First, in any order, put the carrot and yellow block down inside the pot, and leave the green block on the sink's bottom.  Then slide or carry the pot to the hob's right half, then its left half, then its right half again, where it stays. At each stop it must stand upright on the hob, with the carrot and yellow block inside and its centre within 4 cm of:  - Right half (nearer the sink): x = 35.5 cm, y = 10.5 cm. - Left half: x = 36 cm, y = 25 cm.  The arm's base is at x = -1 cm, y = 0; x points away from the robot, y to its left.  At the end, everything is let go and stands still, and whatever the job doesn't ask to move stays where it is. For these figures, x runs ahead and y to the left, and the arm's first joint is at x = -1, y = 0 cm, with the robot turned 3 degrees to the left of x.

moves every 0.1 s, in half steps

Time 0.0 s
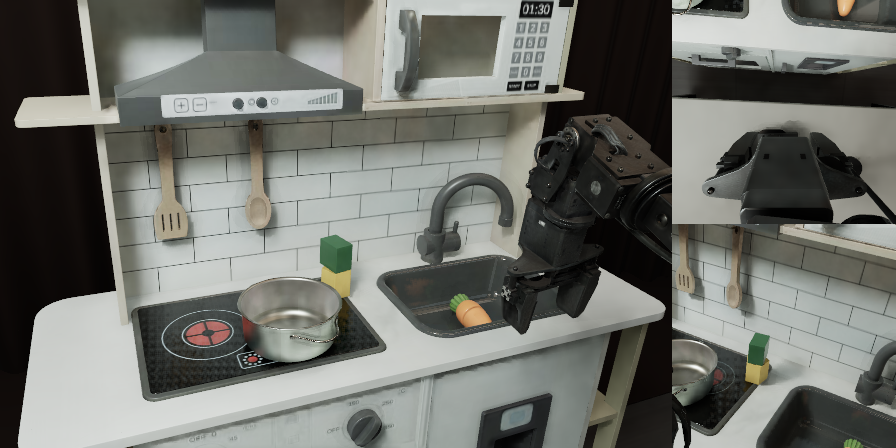C523 R548570361499599512409505460050

R483504525503498503500
R464506546506496506500
R457506553506494506500
R457506553507492504500
R456504558508492506500
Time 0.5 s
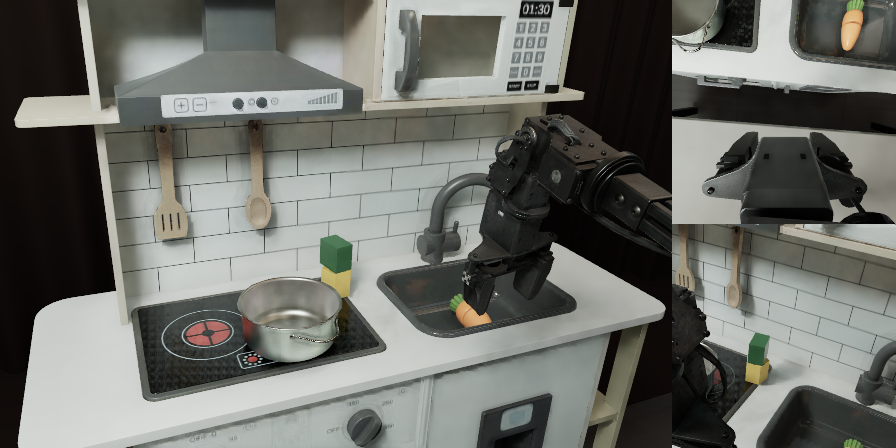C523 R541571372496598518410505456050

R456504555506494506500
R459506555506496506500
R456506558506494506500
R457508553506494506500
R453508555504494507500
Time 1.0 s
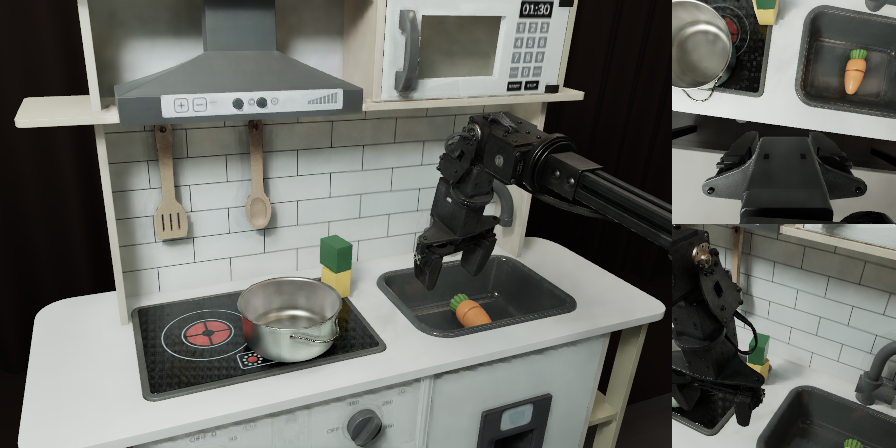C523 R531573387492597524412505452050

R451506556504494507500
R454506553504494507500
R454508553504494507500
R451506556506494509500
R454510553504494507500
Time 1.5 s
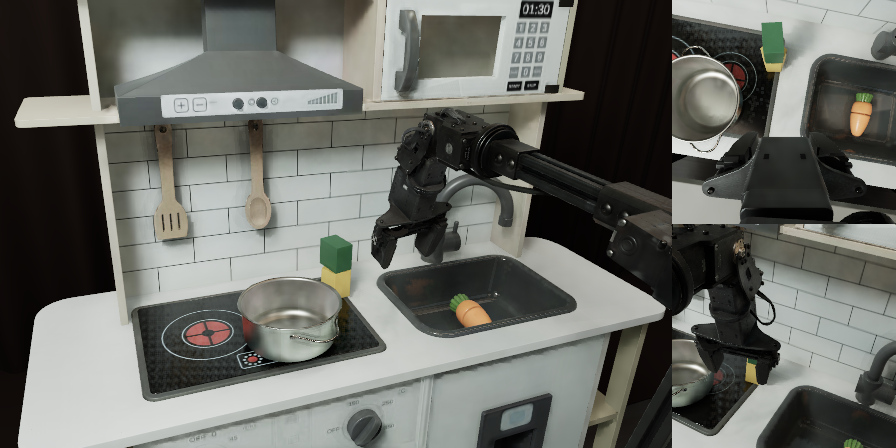C523 R521575402486595529414503449050

R454510553504492507500
R453506555506492509500
R457506551504494507500
R470504529503496506500
R474504522503496506500
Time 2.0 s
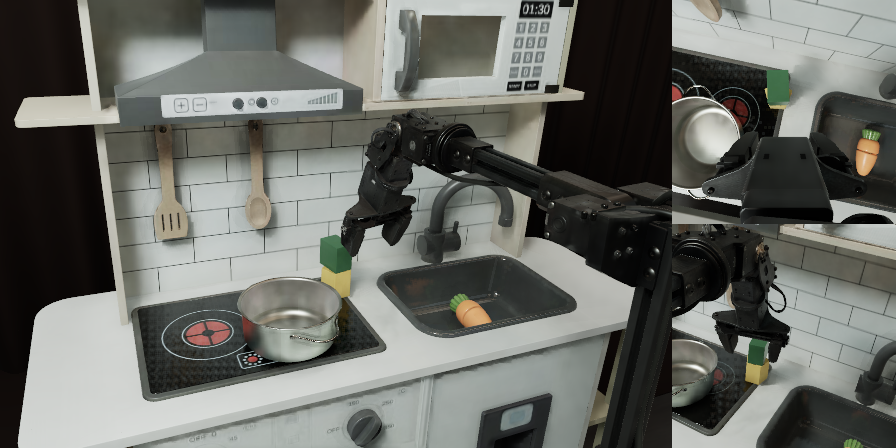C523 R513577414481593532416502446050

R473498524504494504500
R474500525504494504500
R477500520503496506500
R480498514503498506500
R483496511
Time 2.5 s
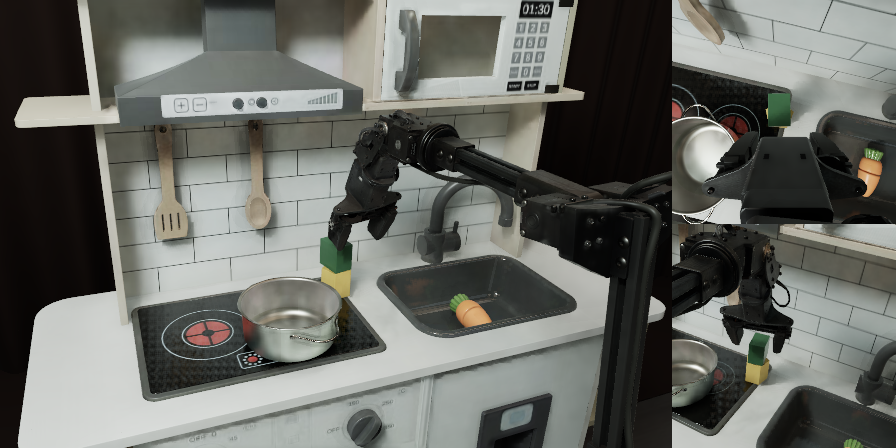C523 R510578419479592533417502444050

R483496511
R483496511501496504500
R483498508501496504500
R487496507
R489496503
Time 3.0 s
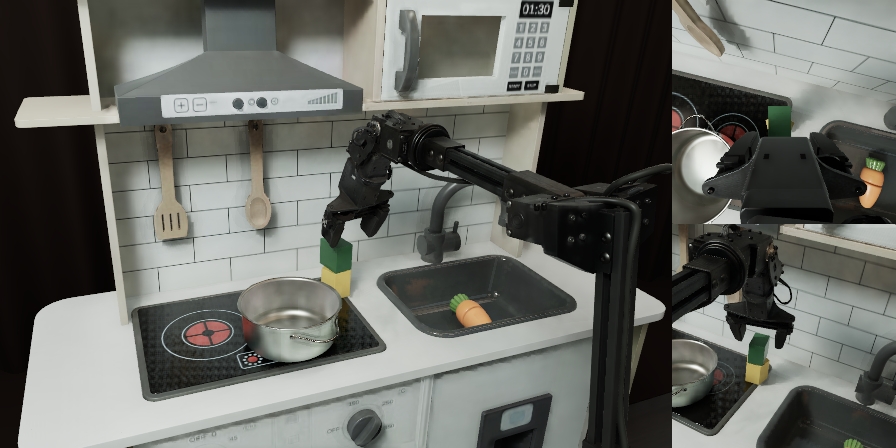C523 R507578422478592534417501444050

R492496500
R492494497
R492492497
R493492499
R493492499
R496494499
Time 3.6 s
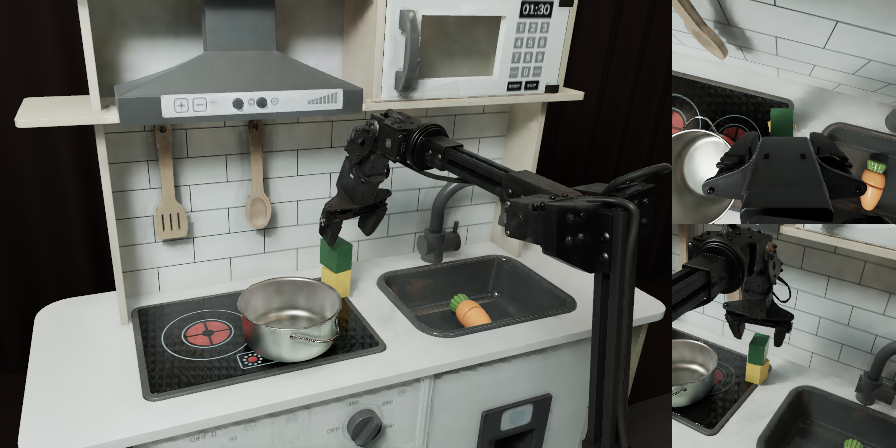C523 R507578422477591534418501443050

R496496499
hold
hold
hold
hold
R497514506
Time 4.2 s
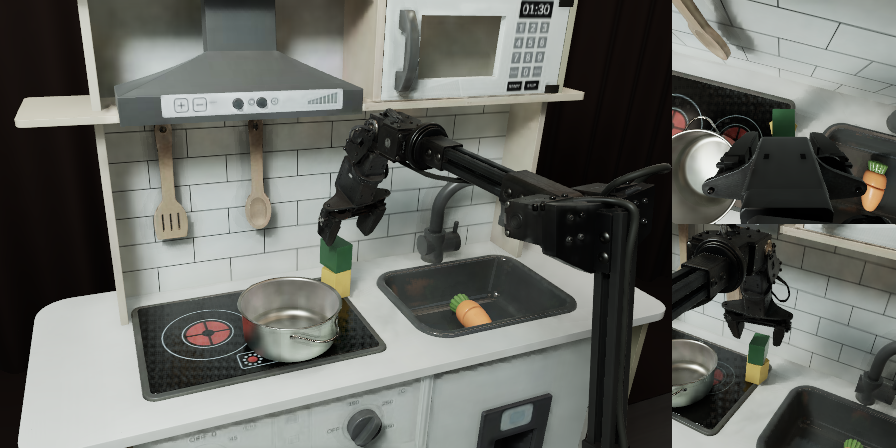C523 R506578422477591534418501443050

R493526510
R494534508
R494530506
R496526501
R499526501
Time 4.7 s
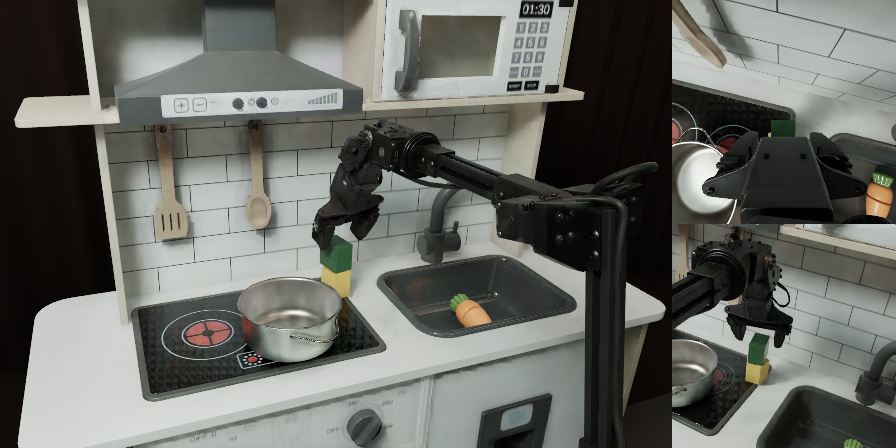C523 R504581425475590537418501443050

R496524501
R497524503
R497524500
R499522499
R500514497
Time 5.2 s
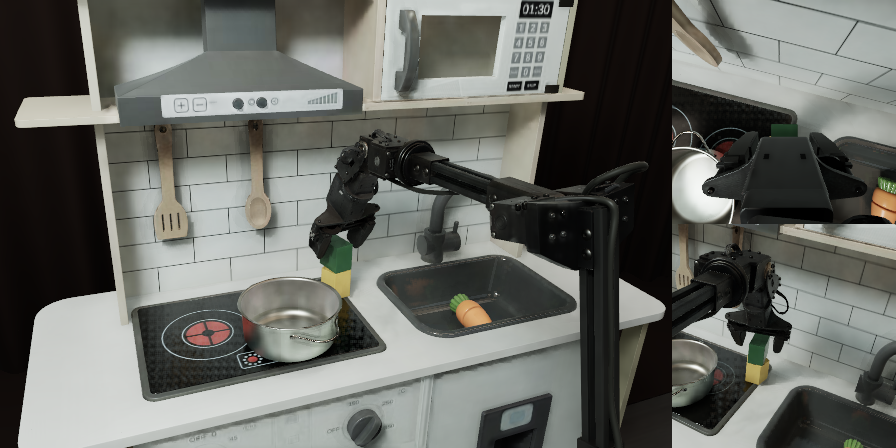C523 R503584426475590536418501443050

R501510499
R501510499
R501510499
R501510499
R501508499
R501504499
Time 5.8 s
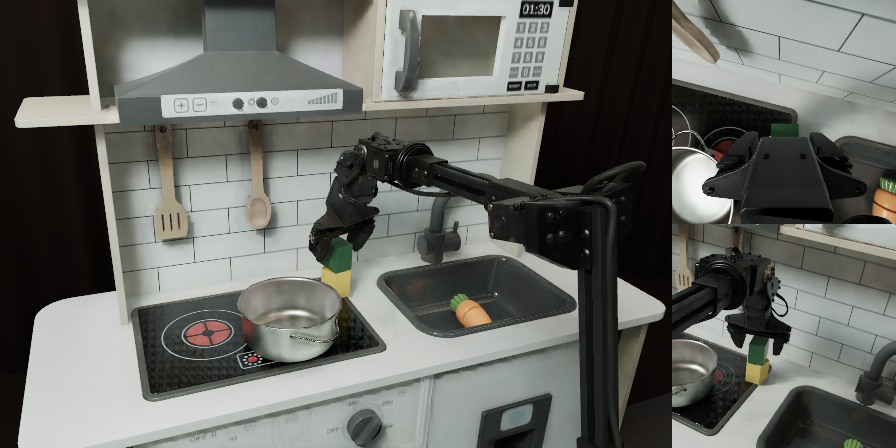C523 R503585426476590536418501443050

hold
hold
hold
R500500500501500501460
R499500499501500501460
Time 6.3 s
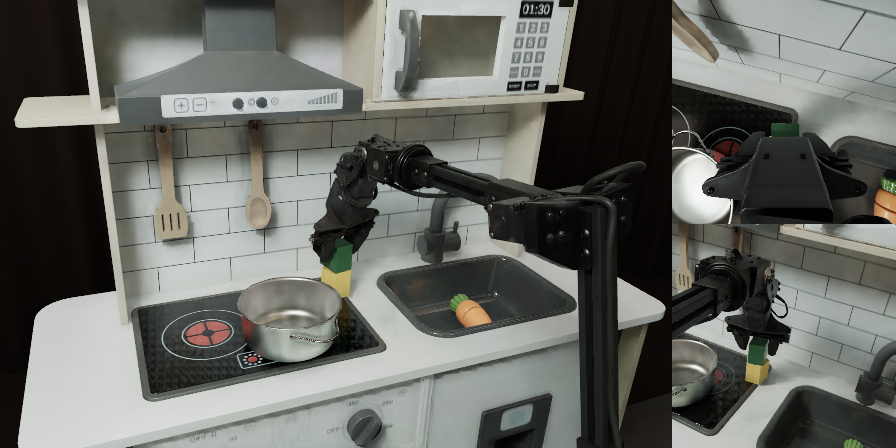C523 R503586426476590536418501443031

R501498499500500500464
R501498499500500500475
R514466489500500500475
R526434480500500500475
R519450485
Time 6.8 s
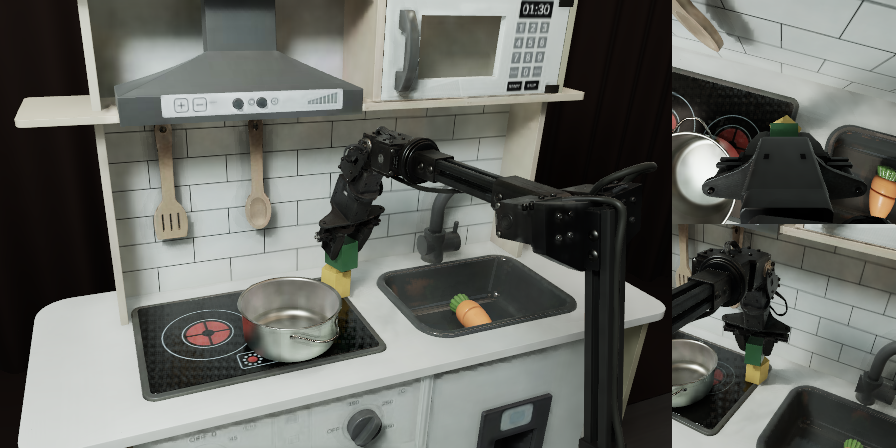C523 R506582423477592532418500442026

R508472500
R503490503
R501492501
R503494500
R501494501
R501496501
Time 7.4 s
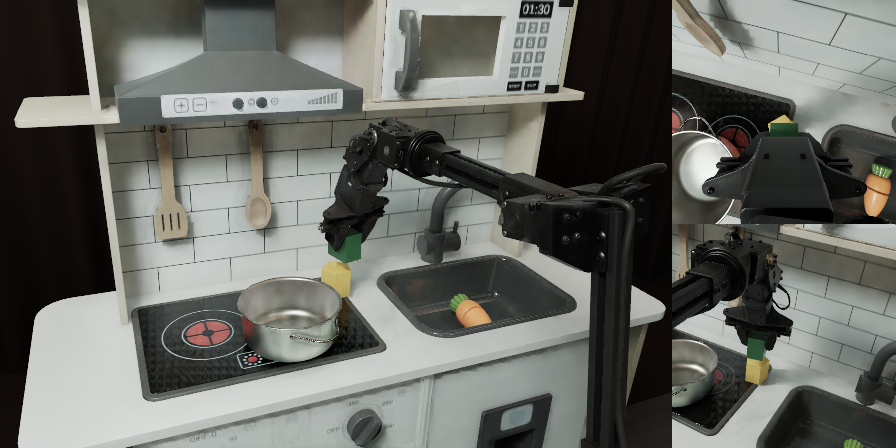C523 R506580423477591533418500442026

R500494500
hold
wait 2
R527510496500494500490
R555522493500490500490
R572528494500492500490
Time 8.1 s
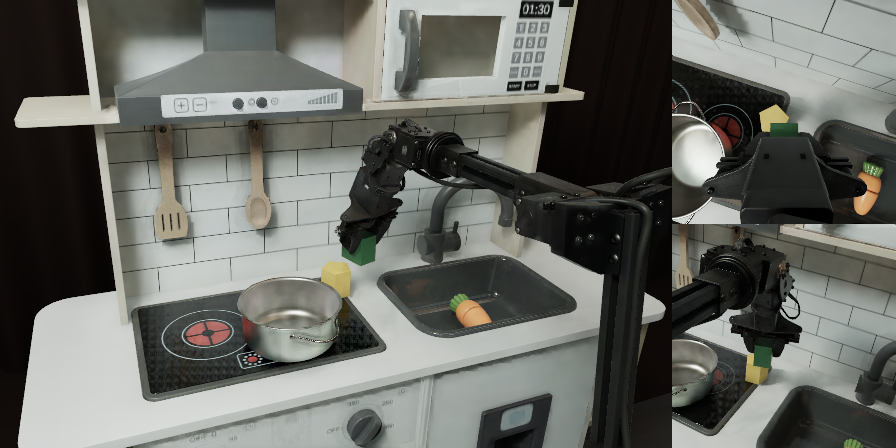C523 R513582422474591532423500437026

R555522496
R552522496501496501490
R558528493501490501490
R572532494500494500490
R552522496
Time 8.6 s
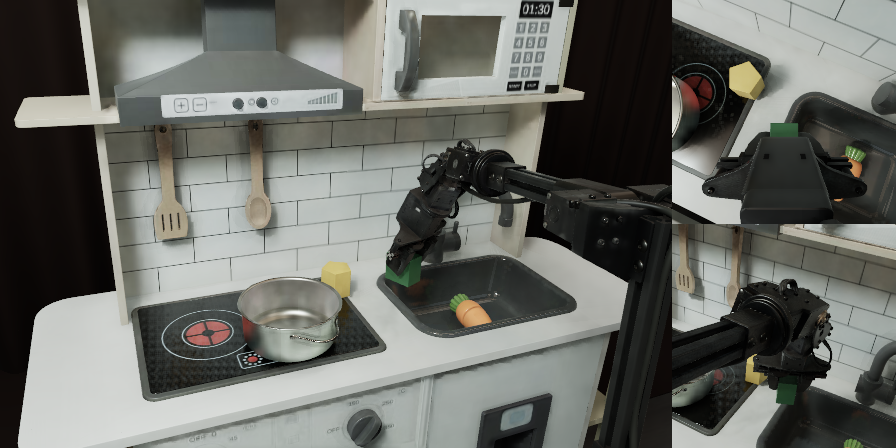C523 R527588420471591529428500430026

R550528496500496500490
R554538495501490501490
R565546492500494500490
R544528496
R531536497499498499490
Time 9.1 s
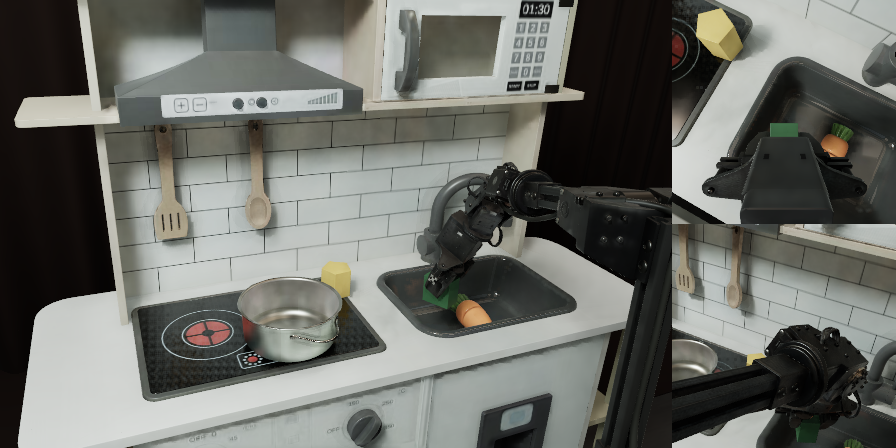C523 R538595419469591528434501425026

R524550499500492500490
R518542496
R510540499
R501546499
R501546496
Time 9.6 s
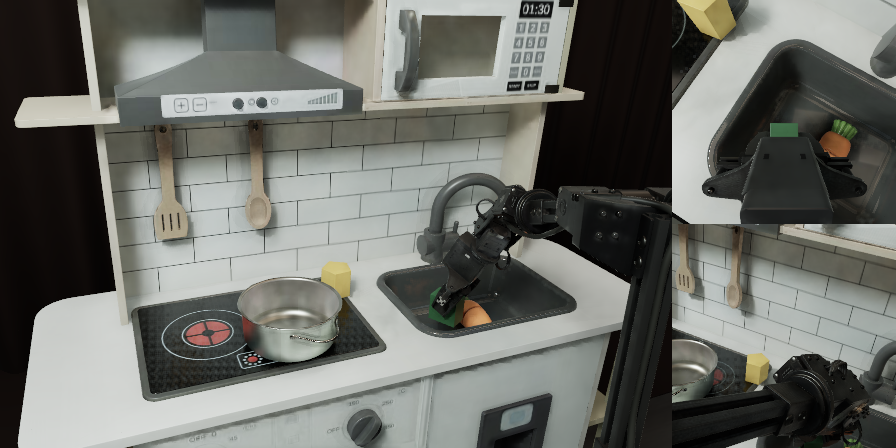C523 R541602419468590529437502423026

R501540496
R501532499
R500528497
R500528497
R500526497
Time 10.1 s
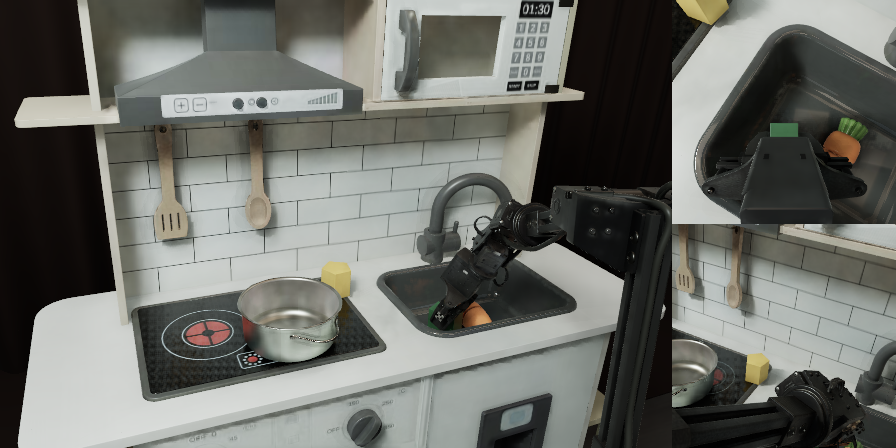C523 R541607419468590529437502423026

R501526496
R500526497
R501522496
R501514496
R500510497
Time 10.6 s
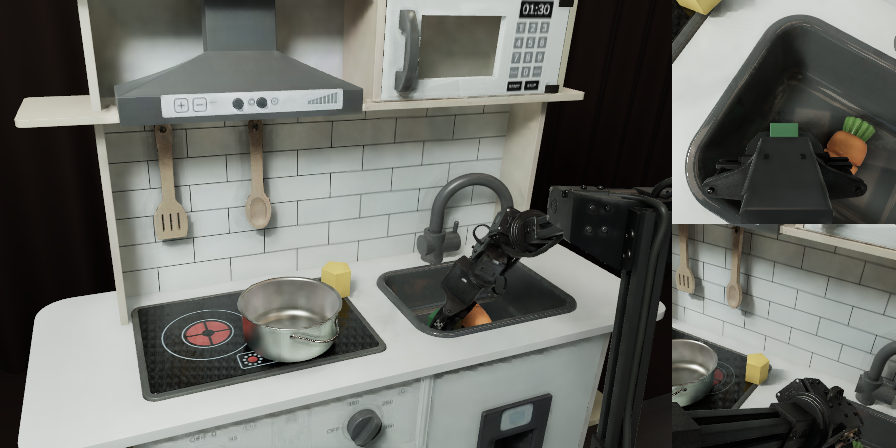C523 R541610419468590528437502423026

R500510497
R500510497
R500510497
R501508499
R500504500
R499502499
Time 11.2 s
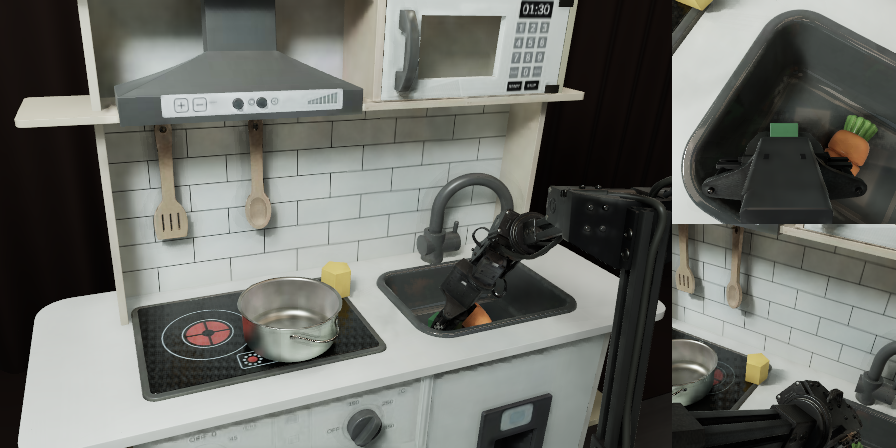C523 R541611419468591528436501423026

hold
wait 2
R501500501500500500525
R500500500500500500525
R500500500500500500520
hold
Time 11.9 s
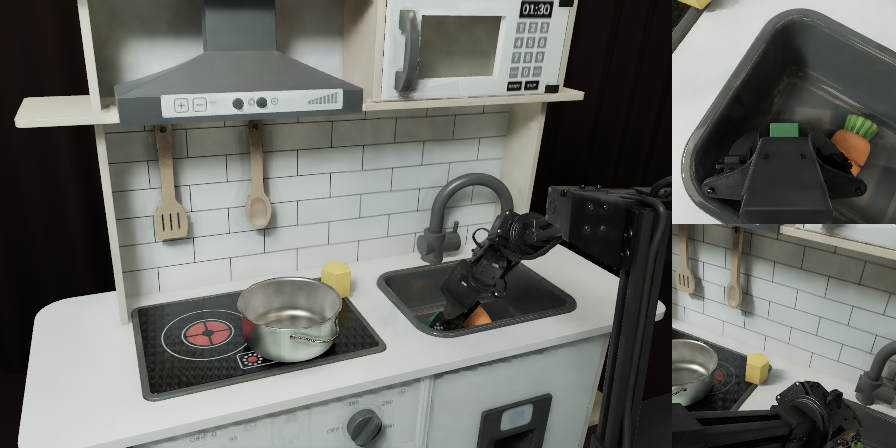C523 R541611419468591528436501423049

R499466499497506497500
R497432500496512496500
R504442510493518490500
R513456524493528487500
R518482527487530487500
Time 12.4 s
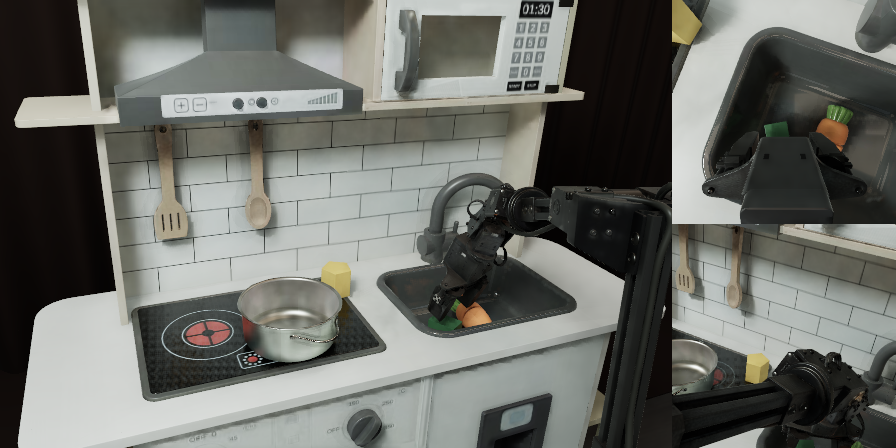C523 R543602420478594526422499438049

R521492530487530487500
R514500520492516491500
R513506516490512493500
R517504517487518493500
R515506519490518493500
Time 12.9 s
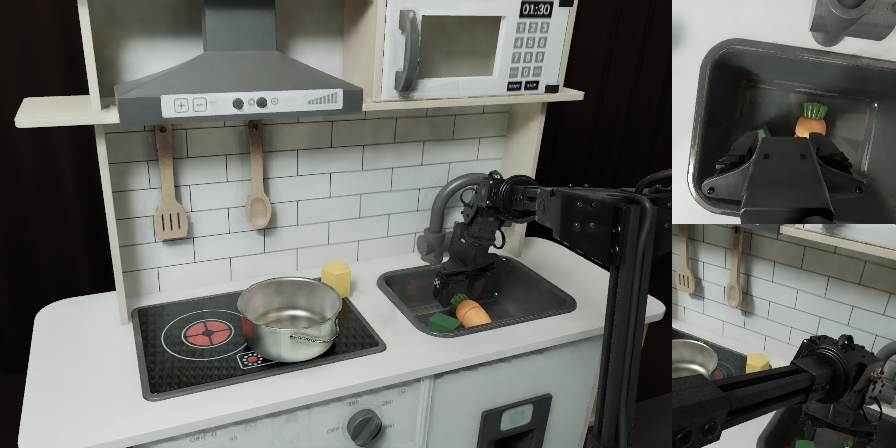C523 R547602425488597521412499453049

R511504511493512493500
R508506509493510496500
R506508509493512496500
R508512509492514494500
R506510509492514494500
